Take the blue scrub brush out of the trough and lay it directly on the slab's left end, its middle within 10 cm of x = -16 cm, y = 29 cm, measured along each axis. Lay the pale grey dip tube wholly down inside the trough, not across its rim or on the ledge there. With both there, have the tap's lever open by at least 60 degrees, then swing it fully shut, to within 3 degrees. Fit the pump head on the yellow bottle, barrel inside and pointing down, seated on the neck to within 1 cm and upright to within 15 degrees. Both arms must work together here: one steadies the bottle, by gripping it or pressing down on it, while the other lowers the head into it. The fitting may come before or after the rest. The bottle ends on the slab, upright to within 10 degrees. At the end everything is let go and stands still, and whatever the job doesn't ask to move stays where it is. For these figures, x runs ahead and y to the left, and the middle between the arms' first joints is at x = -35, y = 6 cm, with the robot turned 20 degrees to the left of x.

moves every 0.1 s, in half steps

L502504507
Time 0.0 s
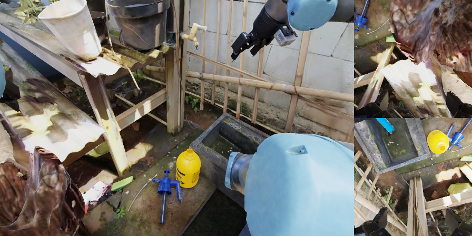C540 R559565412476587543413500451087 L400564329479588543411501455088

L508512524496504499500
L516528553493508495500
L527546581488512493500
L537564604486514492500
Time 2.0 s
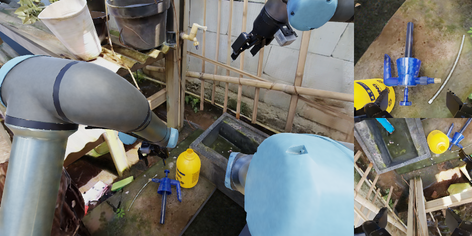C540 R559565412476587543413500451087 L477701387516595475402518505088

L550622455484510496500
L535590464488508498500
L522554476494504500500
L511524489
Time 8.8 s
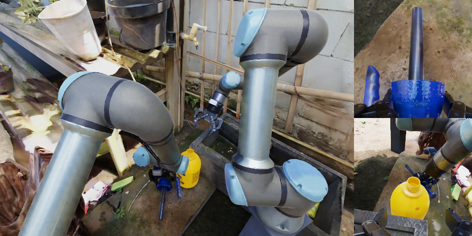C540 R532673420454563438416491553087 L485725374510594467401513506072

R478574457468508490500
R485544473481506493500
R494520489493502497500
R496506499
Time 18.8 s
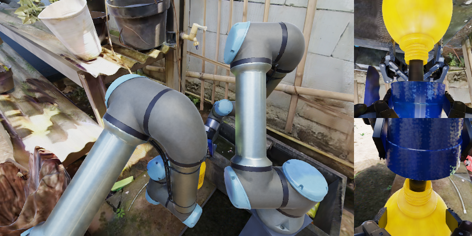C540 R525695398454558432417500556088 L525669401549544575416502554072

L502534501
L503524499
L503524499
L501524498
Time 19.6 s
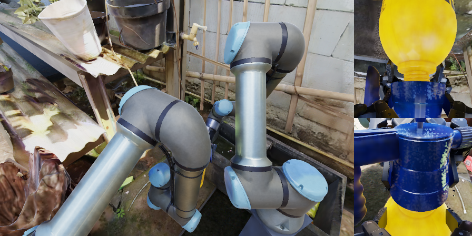C540 R525695398454558432417500556088 L525680401549544575416502554072

L501534498
L501522498
L500518500
L500516500
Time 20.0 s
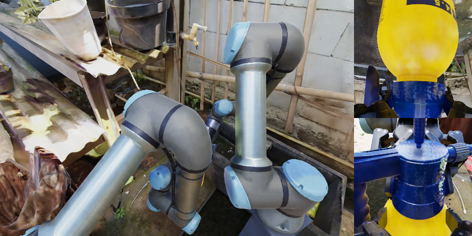C540 R525695398454558432417500556088 L525685401549544575416502554072

L502516501
L500510500
L501504498
hold
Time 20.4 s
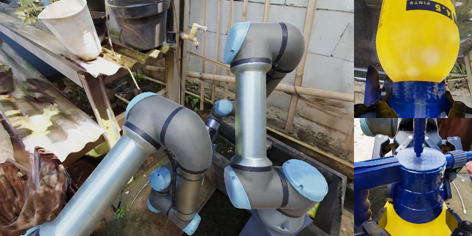C540 R525695398454558432417500556088 L525686401549544575416502554072

L501500498500500500516
L500500500500500500516
R500496500 L499500497500500500516
R500492500 L499500497500500500512
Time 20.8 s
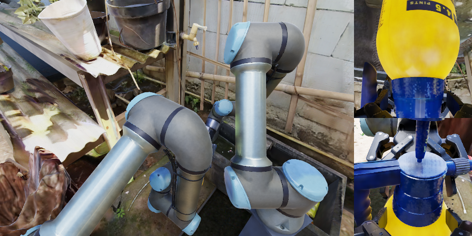C540 R525695398454558432417500556088 L525686401549544575416502554088

R505486504 L494494489
R507482509 L488490482
R510480513 L483484476
R508480514 L485482477
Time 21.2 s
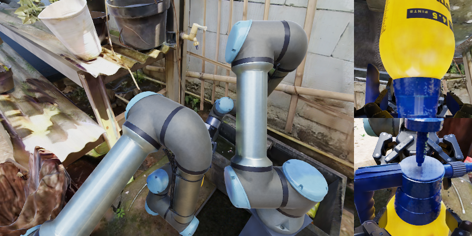C540 R527692399454558432417500556087 L523685397549544575416502554088

R508480514 L485482477
R508480514 L485482477
R508482514 L486484480
R506486511 L489486483
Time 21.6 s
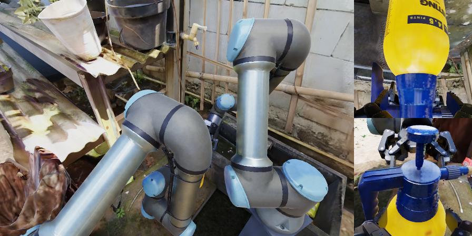C540 R528689401454558432417500556087 L520683393549544575416502554088

R506482511 L491482486
R508476512 L491476486
R509470516 L491470486
R511470517 L491470486
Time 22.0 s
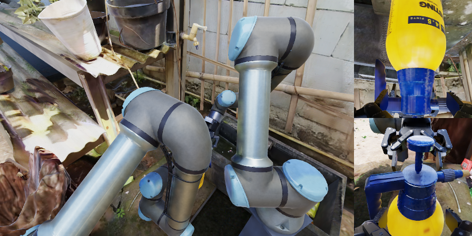C540 R529685403454557432417500556087 L518679390549544575416502554088

R511470517 L491470486
R511472515 L489470483
R508474514 L491472486
R505482508 L495482492
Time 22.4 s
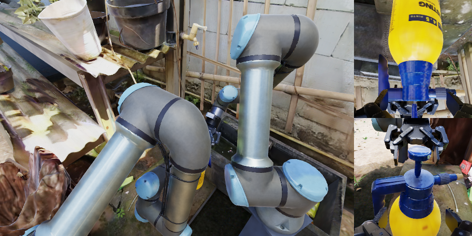C540 R531681406454558432417500556087 L516674387549544575416502554088

R502490505 L499490497
hold
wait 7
L499496504
L496480511503500499500
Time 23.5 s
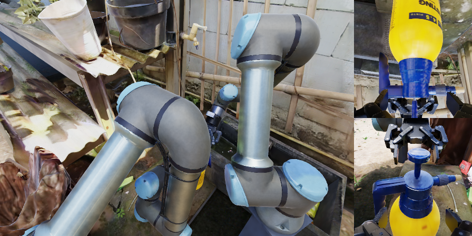C540 R531680406454558432417500556087 L516673387549544575416502554088

L491458522503498499500
L485432533504494500500
L476408540504492500500
L466388545505490498500
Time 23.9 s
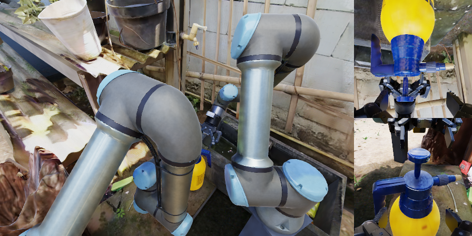C540 R531680406454558432417500556087 L513660393547541578414501551088

L455368545506490496500
L445352541508490497500
L433338534509488499500
L420328525509486499500
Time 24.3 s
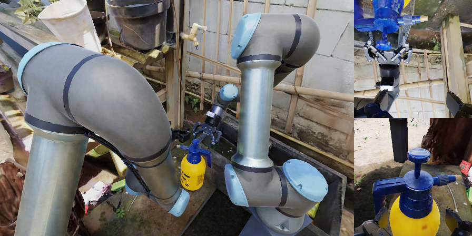C540 R531680406454558432417500556087 L503633400542537583411501545088

L408322511509486499500
L396320496510486497500
L393322478510486497500
L389326461509484499500
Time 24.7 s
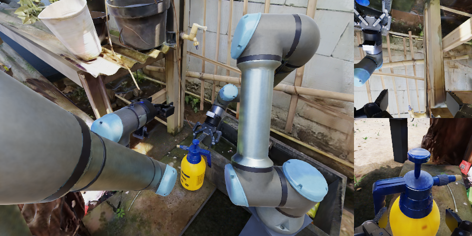C540 R531680406454558432417500556087 L484600399534531589407500536088

L386334445509484499500
L385346432511484500500
L389360421511486500500
L397376413508488501500
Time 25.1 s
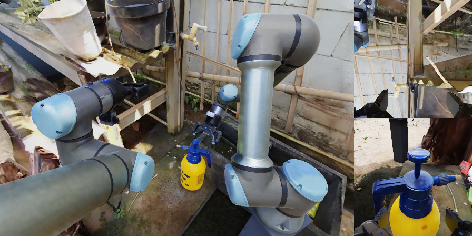C540 R531680406454558432417500556087 L464572386526525593404498527088

L406392410508488501500
L415410409506488500500
L428428414506490500500
L438442422506490500500
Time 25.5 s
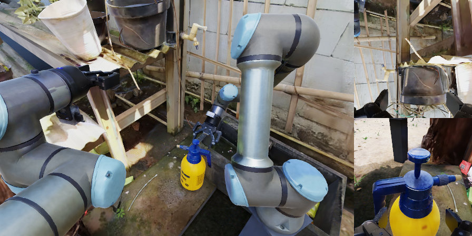C540 R531680406454558432417500556087 L449556370519521596402497520088

L454458435506492502500
L466472450504494501500
L479484471
L490494487
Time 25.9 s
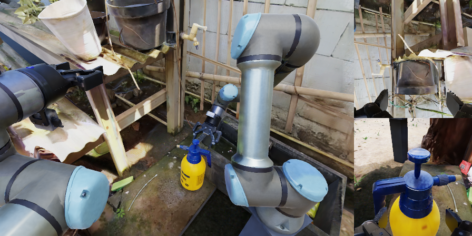C540 R531680406454558432417500556087 L443551362516519597402496517088

hold
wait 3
R504504501502498501500
R521512506509492504500
R544526515522482509500
